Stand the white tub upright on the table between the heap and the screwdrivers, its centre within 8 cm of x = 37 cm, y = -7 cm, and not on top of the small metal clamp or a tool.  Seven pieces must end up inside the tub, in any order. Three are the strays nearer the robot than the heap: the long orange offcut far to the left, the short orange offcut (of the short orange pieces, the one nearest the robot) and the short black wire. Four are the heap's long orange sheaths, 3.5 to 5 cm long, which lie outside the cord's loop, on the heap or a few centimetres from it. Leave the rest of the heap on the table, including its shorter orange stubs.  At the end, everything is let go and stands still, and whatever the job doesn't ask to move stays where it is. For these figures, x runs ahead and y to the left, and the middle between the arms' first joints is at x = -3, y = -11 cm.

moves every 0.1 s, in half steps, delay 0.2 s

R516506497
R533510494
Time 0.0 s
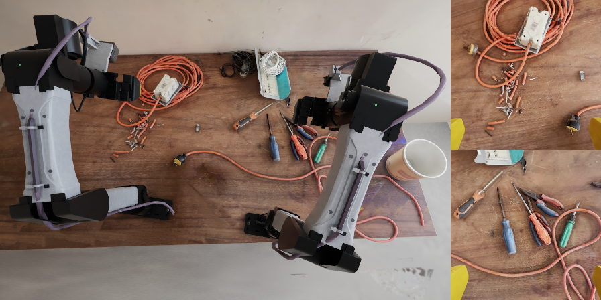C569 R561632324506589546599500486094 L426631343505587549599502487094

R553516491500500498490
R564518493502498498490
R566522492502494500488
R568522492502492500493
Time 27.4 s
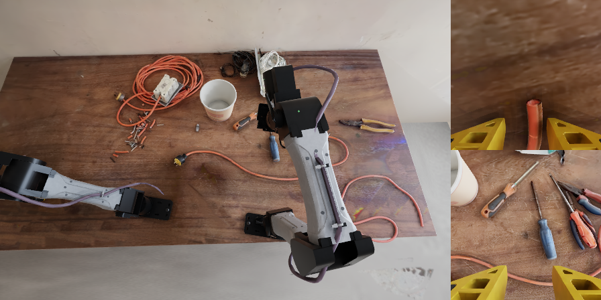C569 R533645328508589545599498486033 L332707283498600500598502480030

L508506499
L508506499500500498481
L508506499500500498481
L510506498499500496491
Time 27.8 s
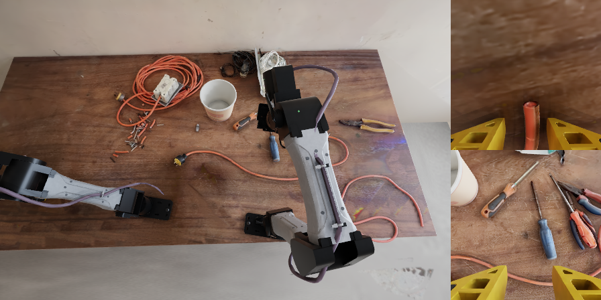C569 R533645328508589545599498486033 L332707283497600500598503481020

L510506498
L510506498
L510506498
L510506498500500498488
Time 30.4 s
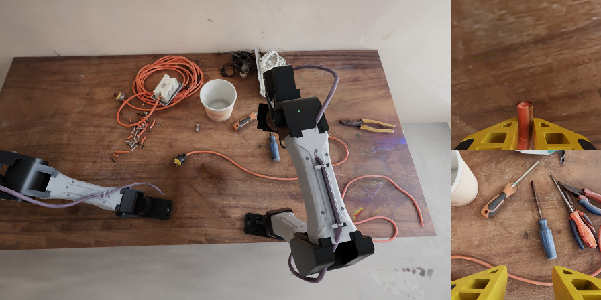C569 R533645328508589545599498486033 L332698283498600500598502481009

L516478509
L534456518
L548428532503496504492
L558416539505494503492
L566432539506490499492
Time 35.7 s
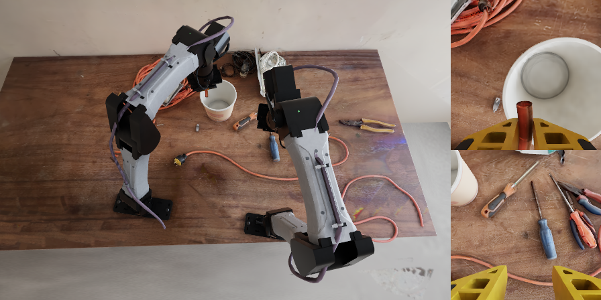C569 R533645328508589545599498486033 L485666370494597523596499526009

L535592528497496509492
L517606517497496509492
L501612506494496511492
L491600494490498514492
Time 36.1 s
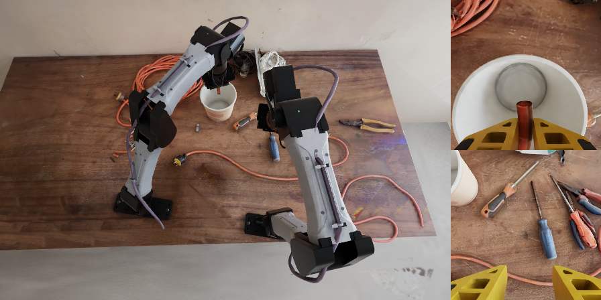C569 R533645328508589545599498486033 L493673376496596526596496528009

L490584492494498511492
L493578495496498511492
L490572492496498511492
L491554494497500509492
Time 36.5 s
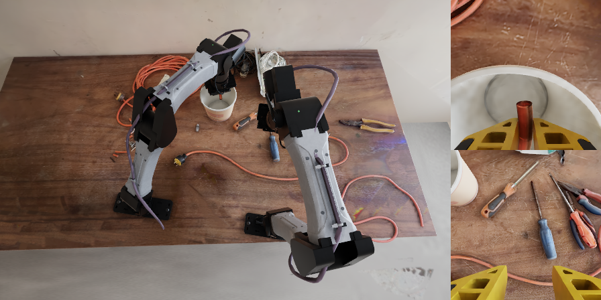C569 R533645328508589545599498486033 L493684376494597524596499528009

L490552492496500511492
L491546494495500509492
L493546495497500509492
L491550494497500509492
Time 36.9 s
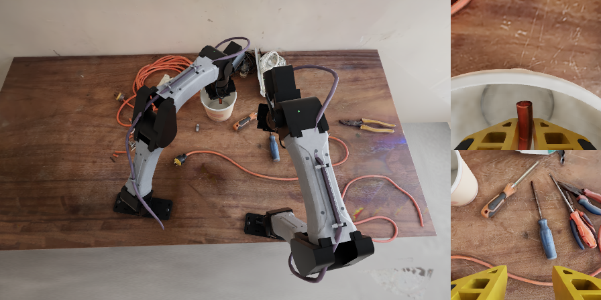C569 R533645328508589545599498486033 L493688376494597524596499529009

L490548492496500511492
L490546492496500511492
L491546494497500509492
L490546492495500509492
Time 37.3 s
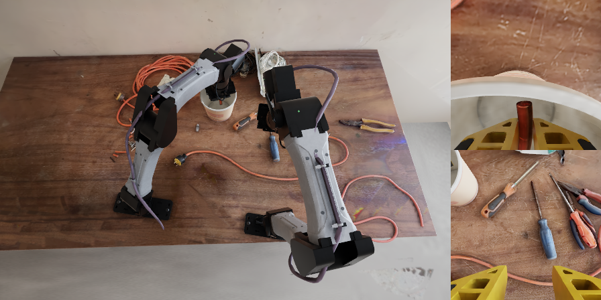C569 R533645328508589545599498486033 L493690376494597524596499529009

L488540490496500511492
L490534492496500511492
L490534492496500511492
L490534492495500509492
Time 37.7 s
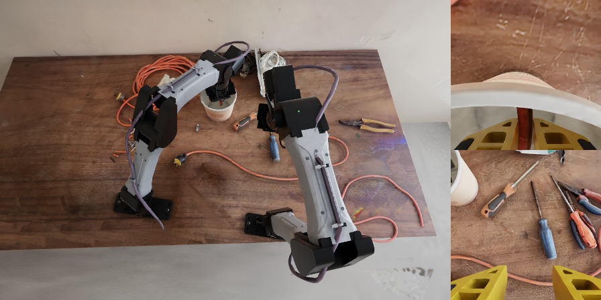C569 R533645328508589545599498486033 L493692376494597524596498529009

L490534492495500509492
L490532492495500509492
L493526497497500507492
L496520499
L498512498
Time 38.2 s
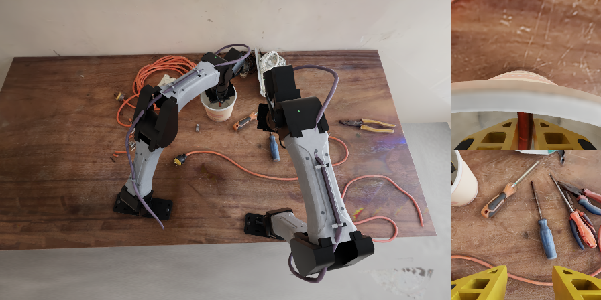C569 R533645328508589545599498486033 L492695375491597523596502528009

hold
hold
hold
hold
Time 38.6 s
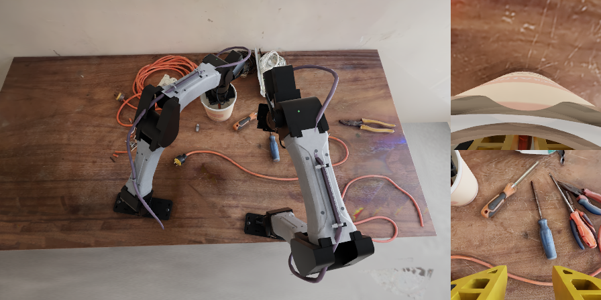C569 R533645328508589545599498486033 L492696375490597522596503529009

L502500500500500500514
L500498500500500500513
L500500500500500500510
hold
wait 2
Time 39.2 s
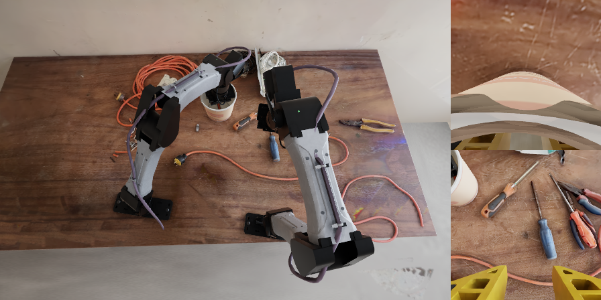C569 R533645328508589545599498486033 L492696375490597522596503528021

L503474504506500497500
L505450505509500492500
L503410506509500492500
L505370505509500492500
L499338508514494489500
L494334509516490485500
L464370492512480486500
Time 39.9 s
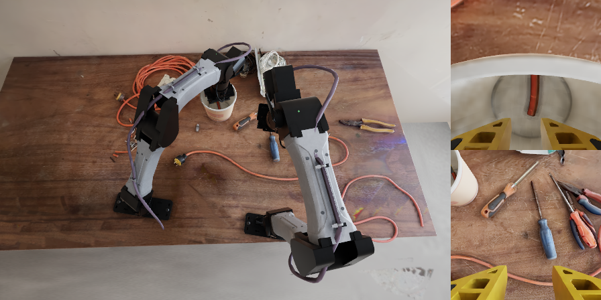C569 R533645328508589545599498486033 L491686374489597521596505529021

L446400483512472486500
L428432472508468486500
L413456469504464487500
L411472467502464487500
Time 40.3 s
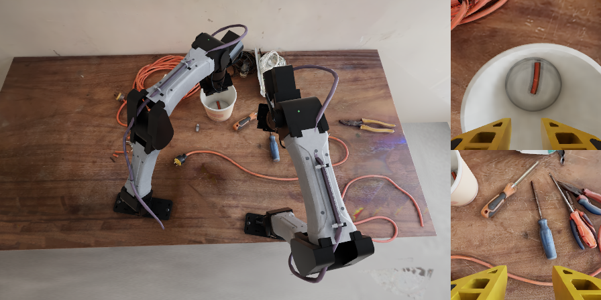C569 R533645328508589545599498486033 L486673370489597521593502537021

L416478464500464486500
L420480461500464486500
L422482461501464484500
L422486461501464486500
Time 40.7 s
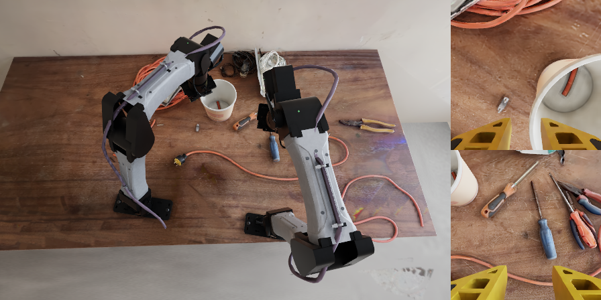C569 R533645328508589545599498486033 L471674364487598517585502553021

L424488461501464486500
L426490462501466486500
L426492462501466486500
L426494462501466486500
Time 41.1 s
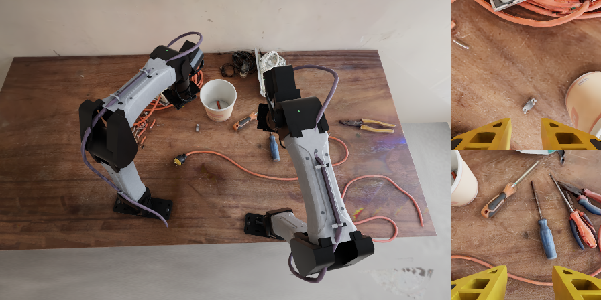C569 R533645328508589545599498486033 L458676358487598513574501567021

L426496462501466486500
L428496460500466486500
L428498460500466486500
L430498462501466486500
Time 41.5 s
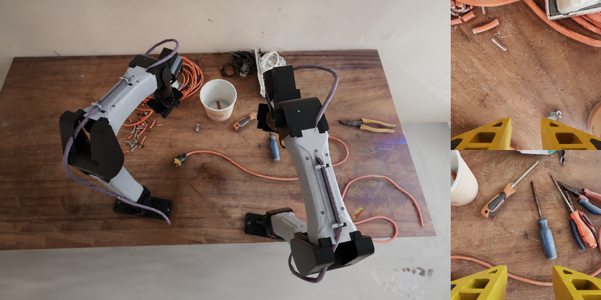C569 R533645328508589545599498486033 L445679351488599508561501580021

L430500462502468487500
L430500462502468487500
L430500462502468487500
L433502463502468487500
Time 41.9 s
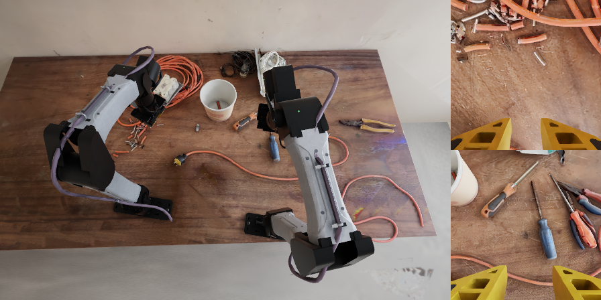C569 R533645328508589545599498486033 L432682345490599503545502589021

L433502463504470487500
L433504463504470489500
L432504461502472489500
L433504463502474489500
